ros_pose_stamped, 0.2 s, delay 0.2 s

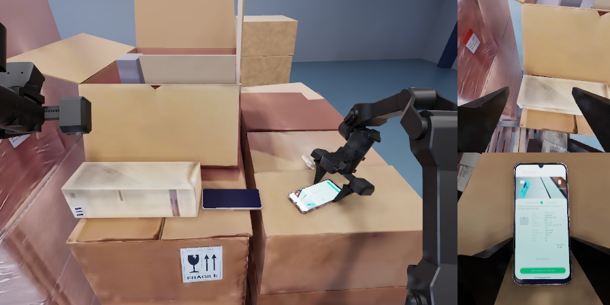R 381 -323 15, -9 40 -91, 94 32 5, 70. L 351 311 281, 76 0 -65, 0 -100 0, 86. Camera -125 28 514, 83 -10 -56, -13 -99 0
right_pose: {position: {x: 0.3809, y: -0.3229, z: 0.0146}, orientation: {x: -0.564, y: -0.799, z: -0.141, w: 0.153}}
right_gripper: {position: 0.0700}
left_pose: {position: {x: 0.3506, y: 0.3114, z: 0.2815}, orientation: {x: 0.909, y: -0.002, z: 0.418, w: 0.000}}
left_gripper: {position: 0.0860}

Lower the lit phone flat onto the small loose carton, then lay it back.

right_pose: {position: {x: 0.3800, y: -0.3225, z: 0.0149}, orientation: {x: -0.560, y: -0.802, z: -0.141, w: 0.154}}
right_gripper: {position: 0.0860}
left_pose: {position: {x: 0.3506, y: 0.3116, z: 0.2814}, orientation: {x: 0.908, y: -0.001, z: 0.418, w: 0.000}}
